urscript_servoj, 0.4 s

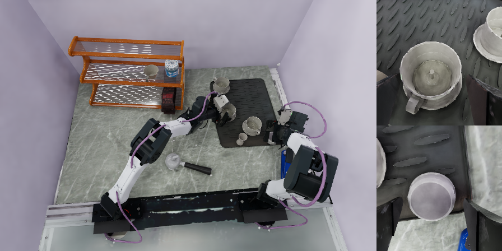R joints -27 84 36 -9 -10 -14, 281 -423 27, 55 -9 -83, -18 -98 -1, 81. L joints -46 144 98 31 23 8, 425 -205 52, 36 -90 -23, -93 -37 -1, 86. Camera -100 17 957, 45 -3 -89, -7 -100 0
servoj([-0.4704, 1.4733, 0.6367, -0.1654, -0.1686, -0.2401]) # right
rq_move(20) # right
servoj([-0.7974, 2.5142, 1.7020, 0.5402, 0.4001, 0.1327]) # left
rq_move(6) # left

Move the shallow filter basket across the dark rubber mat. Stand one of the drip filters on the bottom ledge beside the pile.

rq_move(22) # right
servoj([-0.8171, 2.6012, 1.8278, 0.4823, 0.3503, 0.1149]) # left
rq_move(4) # left
